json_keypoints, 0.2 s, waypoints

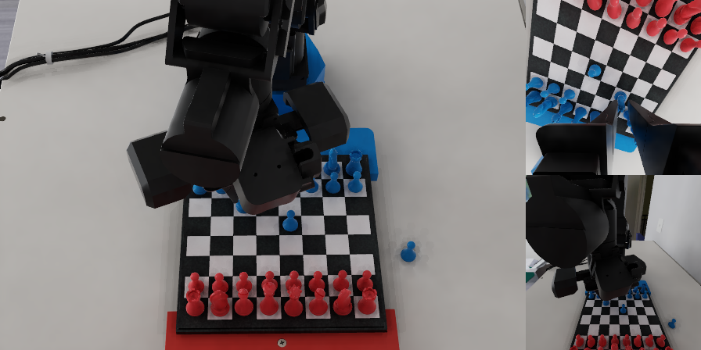R 157 -38 48, 1 1 -100, 35 -94 -1, 13. Camera 582 -33 659, -58 2 -81, 3 100 0
{"arm": {"points": [156.5, -39.9, 168.3, 151.7, -23.2, 48.4, 163.1, -53.7, 48.2]}}

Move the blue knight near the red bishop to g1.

{"arm": {"points": [157.2, -38.2, 166.5, 152.8, -26.3, 46.5, 161.2, -49.0, 46.4]}}
